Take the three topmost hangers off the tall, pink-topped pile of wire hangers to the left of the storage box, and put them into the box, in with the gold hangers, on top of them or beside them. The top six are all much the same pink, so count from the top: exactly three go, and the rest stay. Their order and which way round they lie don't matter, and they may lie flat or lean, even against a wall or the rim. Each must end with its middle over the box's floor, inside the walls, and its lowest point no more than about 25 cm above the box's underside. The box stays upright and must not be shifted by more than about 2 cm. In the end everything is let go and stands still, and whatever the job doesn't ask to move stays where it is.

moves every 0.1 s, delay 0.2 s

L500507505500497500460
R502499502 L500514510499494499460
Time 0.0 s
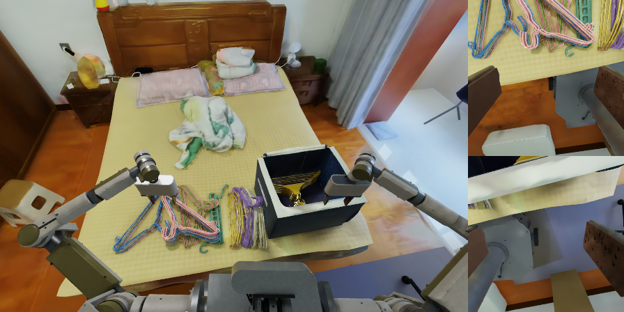C552 R608727361499600498600501498084 L422727362501600500600499497084

R502499502 L499528518499490499461
L499539525499486499481
L499547528498483499494
L499550531497481499500
L499551531497482499500
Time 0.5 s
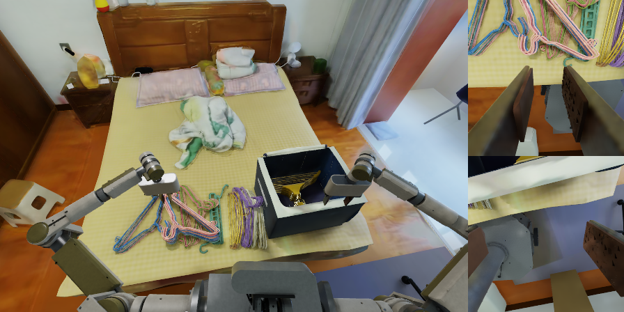C552 R608727361499600499600501498084 L421740371502600500599498516025

L499551532498482499500
L499551532498481499500
L499550531497481498500
L499550532497482498500
L499550532498482499500
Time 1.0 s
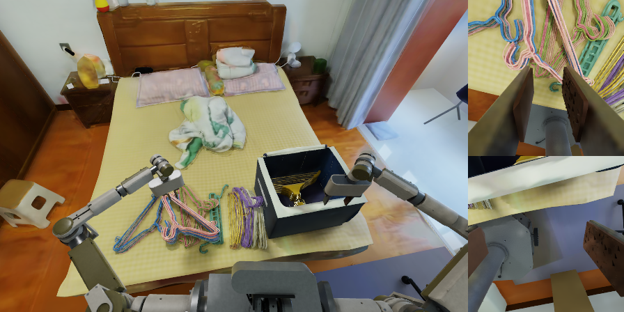C552 R608727361499600499600501498084 L420767389505600497587497550025

L500551530498482499500
L501552529498483499500
L502551522498487499500
L504549514499491499500
L504540507499495500500
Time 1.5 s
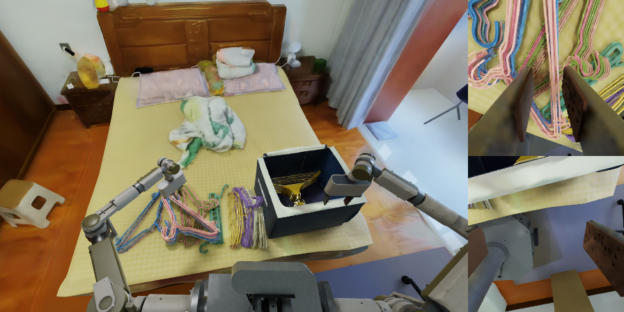C552 R608727361499600499600501498084 L420794405508600496566498575025

L503533503
L503521501
L503512500
L501505501
hold
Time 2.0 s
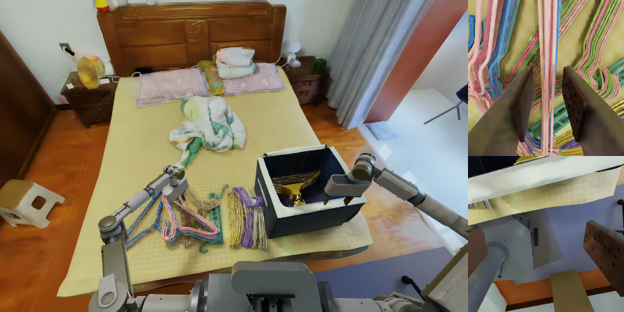C552 R608727361499600499600501498084 L421812408508600495561499579025

hold
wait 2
L498505502501499499500
L496511504502499498500
L495517505
L495519506
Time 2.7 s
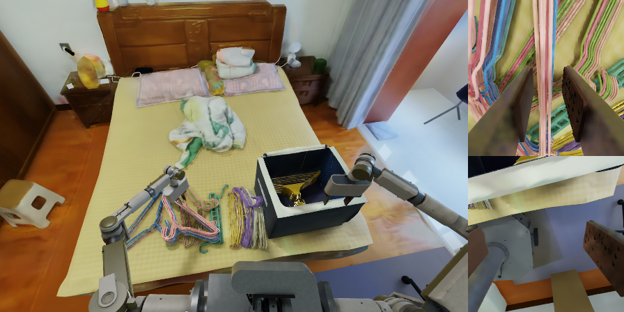C552 R608727361499600499600501498084 L421814409509600497561497579025

L498518503
L501516501
L501513500
L502511500
L501508500
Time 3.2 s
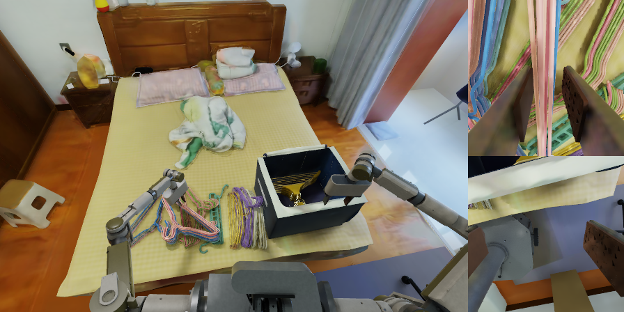C552 R608727361499600499600501498084 L419823411510599497560496580025

L501505500
L501503500
hold
hold
hold
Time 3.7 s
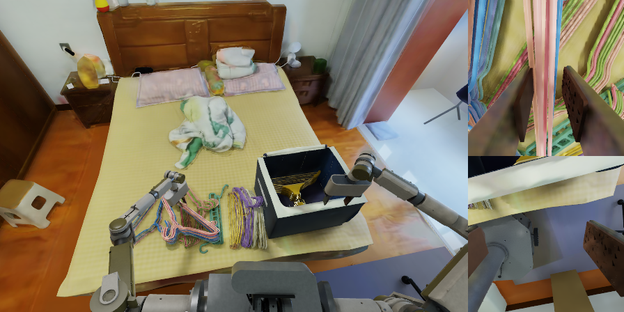C552 R608727361499600499600501498084 L419826411510599497560497580025

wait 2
L499500499500500500475
L498500498500500500475
L498500498500500500494
L499500498
hold
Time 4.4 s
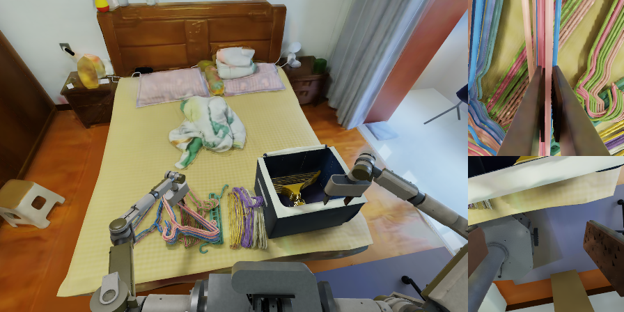C552 R608727361499600499600501498084 L420826410510599497560496580004

hold
L499497500
L499494500
L498484501
L497475501
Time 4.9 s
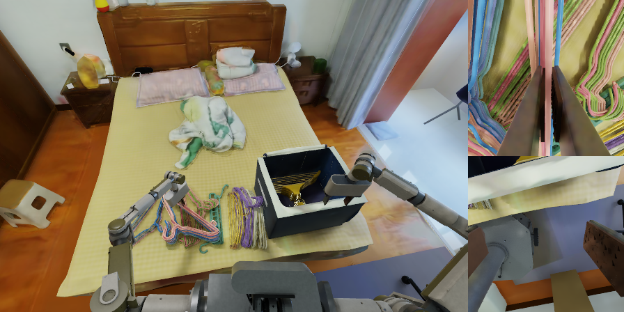C552 R608727361499600499600501498084 L420826410510599497561496579004

L496466502
L496461502
L496468502
L497477502
L498489501
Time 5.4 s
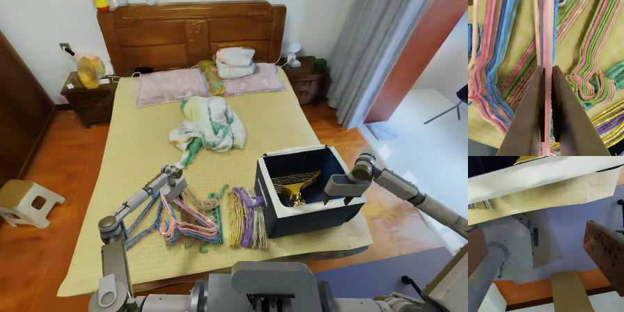C552 R608727361499600499600501498084 L418811410510599497561497579004

L499497501
hold
hold
R494500499500499500460 L506492499500501500496
R488500498500498500460 L510484498501503501496
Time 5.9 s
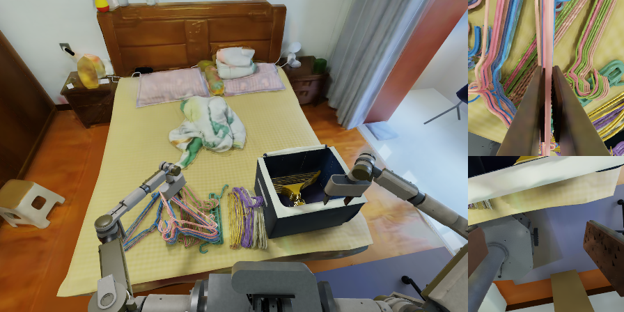C552 R608727361499600499600501498084 L418807411510599497561496579004

R478501496500497500476 L519469496501505501496
R470502495500496500500 L526457494501507501496
R465502494500495500500 L531450495501508501496
R462501493500495499500 L533446494501509501496
R461501493501494499500 L537446494502510501496
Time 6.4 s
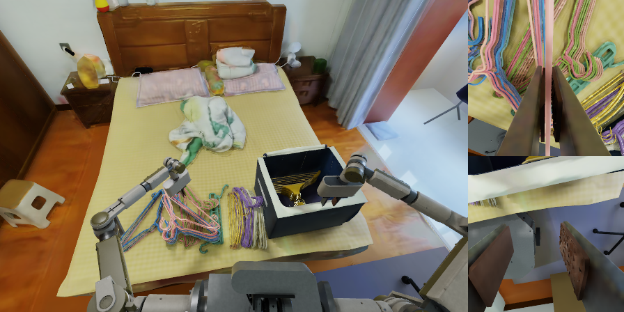C552 R598727360499600499600501502040 L427792408508600497567497574004

R460502494501494500500 L539448493502509501496
R461502493500494500500 L544454492501509501496
R461502493500494500500 L548457491501510501496
R461502493500495500500 L553462489501509502496
R461502493500495499500 L556467489501509502496
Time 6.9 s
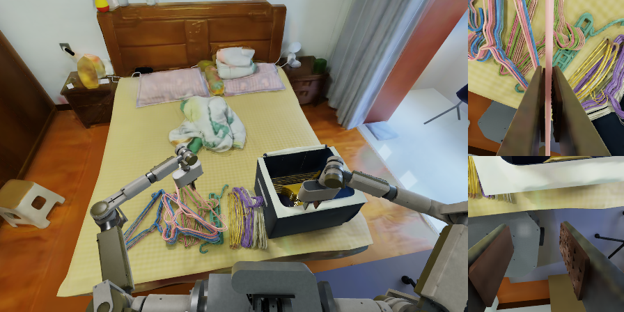C552 R578728357499600499599501512040 L446766403506600498578497563004

R461501493500494499500 L560474488501509501496
R460501493500494500500 L561479487501508501496
R461502493500494500500 L562483486501508501496
R461502493501494500500 L563487486501508501496
R461502493501495500500 L564489486501508501496
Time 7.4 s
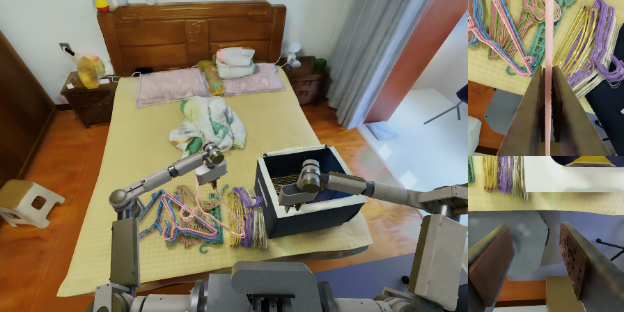C552 R557729354500600499598500522040 L476752396503600498587498550004

R461502493500495499500 L564489485501508501496
R463508495500495499500 L560490486501507501496
R464515497500495500500 L556491487501506501496
R476520500500497500500 L545492489500505501496
R488521503 L536494491500505501496
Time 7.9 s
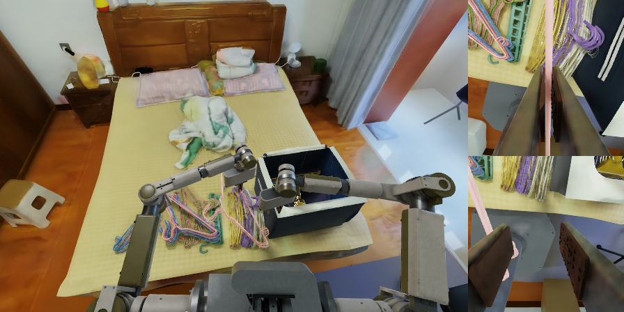C552 R538731351500600500595500531040 L507746389501600500592499538004

R495516503 L523496495500503500496
R498510502 L515497496
R499511501 L506499498
R499515500
R500514499
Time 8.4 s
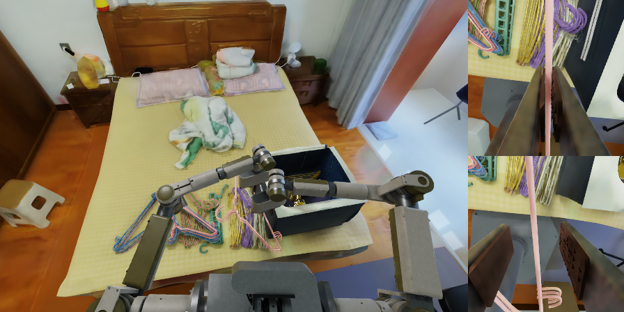C552 R532739353500600500595500532040 L521744385500600499594500533004

R500512499
R500508500
R500505500
R500502500
hold
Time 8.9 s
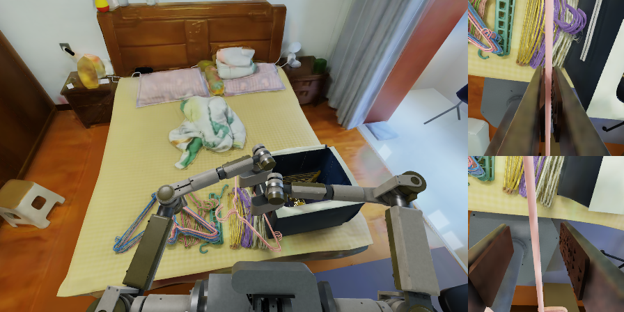C552 R532745353500600500595500532040 L521744385500600499594500533004

hold
hold
R500500500500499500460
R500500500500499500460
R500500500500500500481
hold
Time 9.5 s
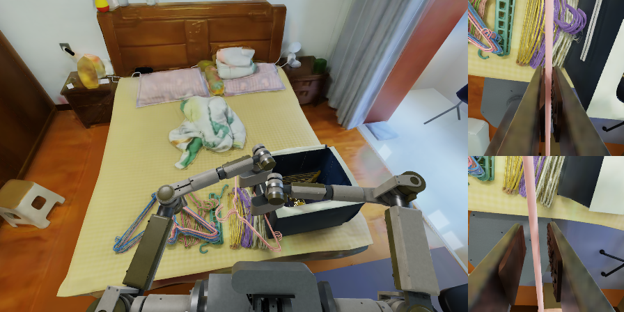C552 R532745353500600500595500533012 L521744385500600499594500533004

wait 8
L500500500501501500536
L500500500501501500536
L500500500500500501522
hold
hold
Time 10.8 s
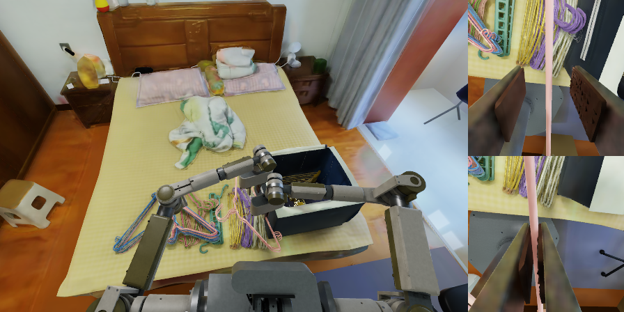C552 R532745353500600500595500532004 L521744385500600500595500532039

hold
L500492500
L500483500
L496469500
L491459499
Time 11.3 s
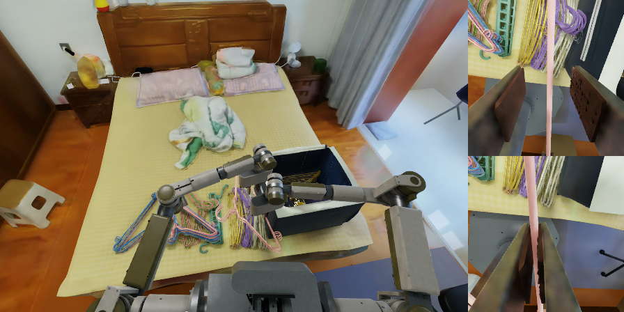C552 R532745353500600500595500532004 L521742385499600500594500533039

R506500505501503499496 L472467496
R511500510501506498496 L455478493
R521499518502511498496 L445486492
R529498526504516497496 L444490492
R539498535505521495496 L448492492
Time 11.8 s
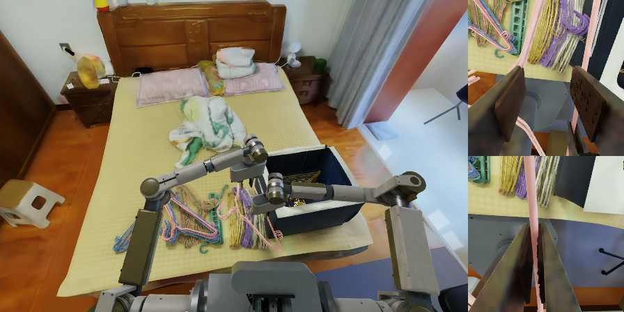C552 R535745355502600501596498527004 L508727382499600500595501532039

R546498540506524494496 L451492492
R548497542506525494496 L461494494
R548497541506525494496 L469495496
R547497541506525494496 L480496497
R547498541506525495496 L487498498
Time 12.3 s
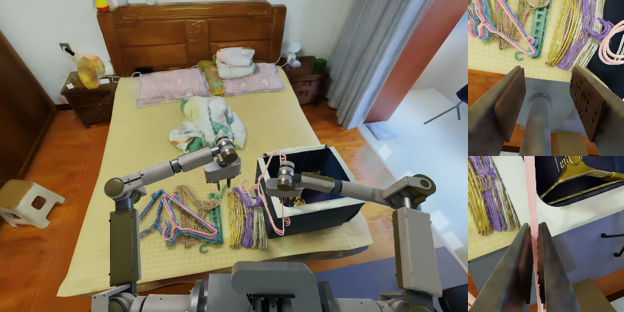C552 R557744375514599509598487485004 L484723378499600500595501532039

R547498541506525495496 L494499499
R548498541506525494496 L498500500
R547499541506525494496
R546500540506525494496
R532525526504518495496
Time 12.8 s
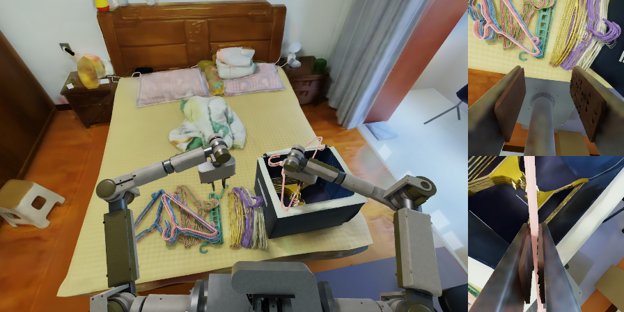C552 R584742397529595509578482441004 L480723378499600500595500533039

R518550513503511497496
R505564500500505499496
R500566493
R497568493499499500496
R497567496499498500496
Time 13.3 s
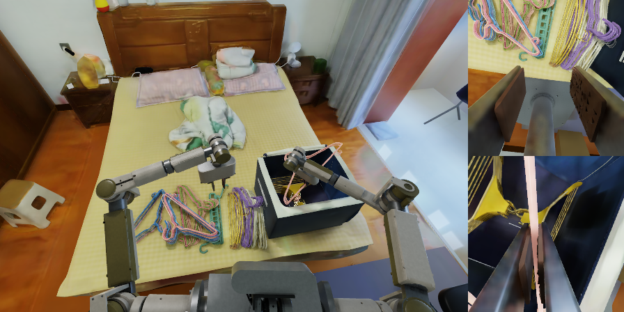C552 R596762406537593507560482422004 L480723378499600500595500533039

R498568497498497502496
R498568498497497503496
R498562498496497510496
R496557499495495517496
R500547499495496517496
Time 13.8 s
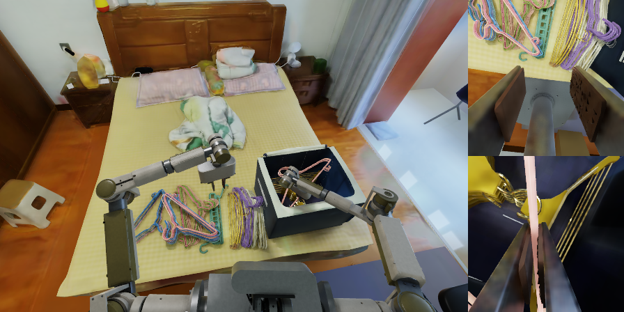C552 R593797405531595506566483426004 L480723378499600500595500533039

R502541499496497515496
R501533499497497511496
R502527499498498507496
R501518499499499504496
R501511499499500502496
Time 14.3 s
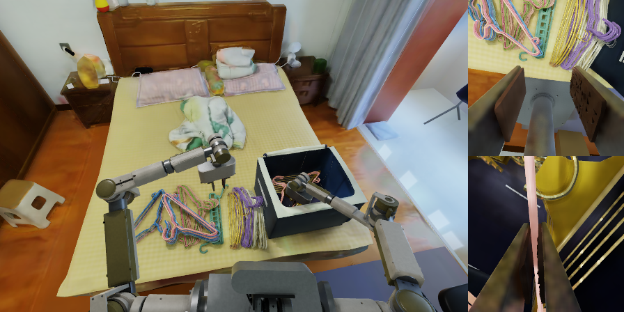C552 R592819405505600501574497432004 L480723378499600500595500533039

R500505499
hold
hold
hold
hold
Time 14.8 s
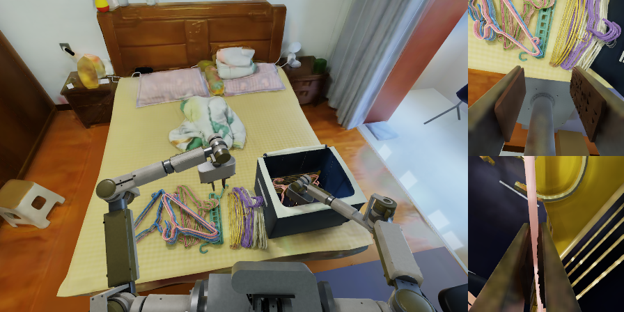C552 R593823405502600500574499432004 L480723378499600500595500533039

R500500500500500500526
R500500500500500500526
R500500500500500500515
hold
hold
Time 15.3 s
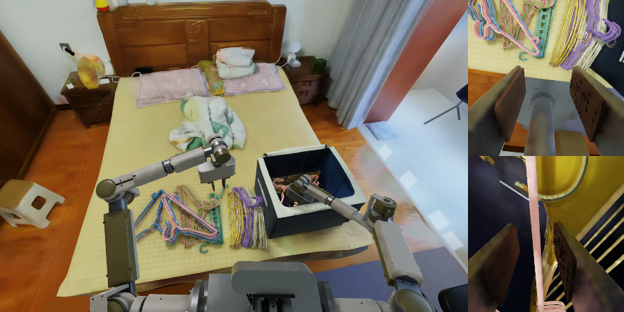C552 R593823405502600500574499432030 L480723378499600500595500533039

hold
R500490500
R500481500
R501463503
R501449504
R501440506
R502436508
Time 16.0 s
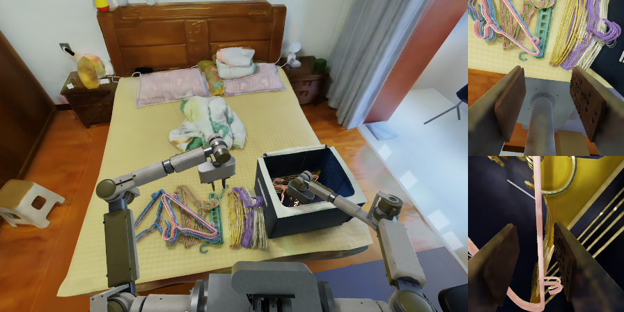C552 R592812405502600500574499433030 L480723378499600500595500533039

R502434509
R501434509
R501434509
R501434509
R501438508
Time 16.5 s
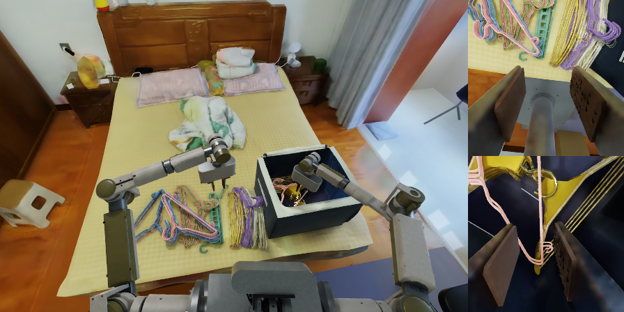C552 R593779408502600500574498433030 L480723378499600500595500533039

R501443508
R501454506
R500463505
R500476503
R499485502
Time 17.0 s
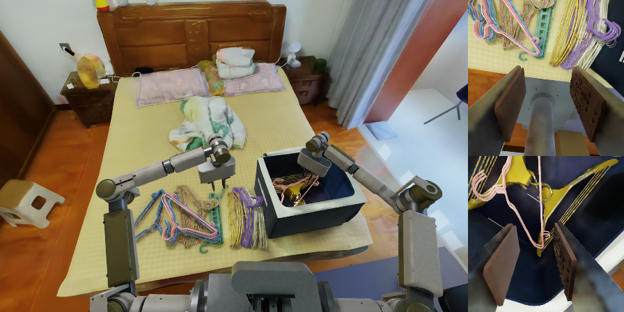C552 R595751411502600500574499432030 L480723378499600500595500533039

R500493501
R500498501
hold
hold
hold
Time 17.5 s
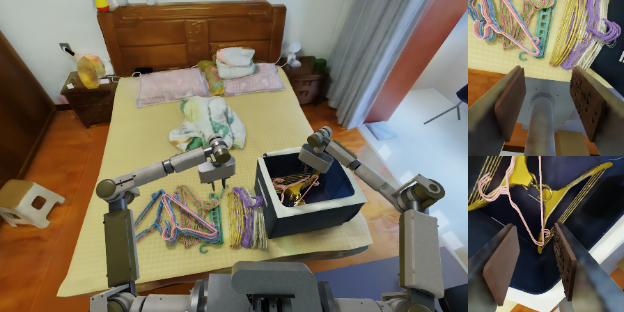C552 R595746412502600501574499432030 L480723378499600500595500533039

hold
hold
hold
hold
hold
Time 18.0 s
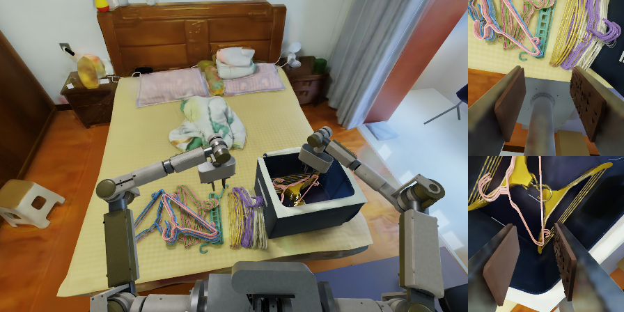C552 R595746412502600501574499432030 L480723378499600500595500533039

hold
hold
hold
hold
hold
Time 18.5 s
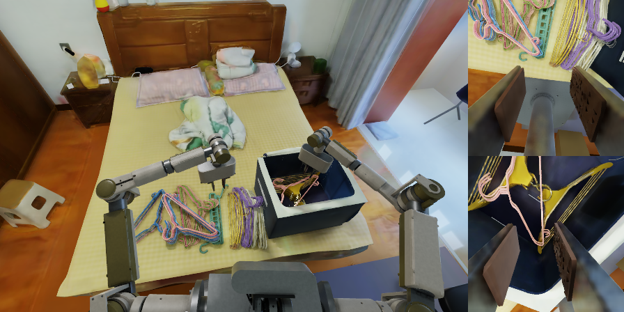C552 R595746412502600501574499432030 L480723378499600500595500533039

done
